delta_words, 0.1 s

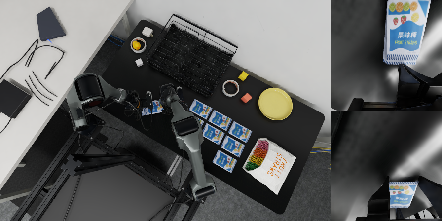R -9 1065 262, -6 100 -2, 17 -1 -99, 72. L -148 1063 236, 8 100 2, 16 0 -99, 0. Camera 1081, 0 98 21, 100 0 0

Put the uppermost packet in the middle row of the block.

R right 2 up 9 near 1 close 6 L right 2 down 2 tipaway 0
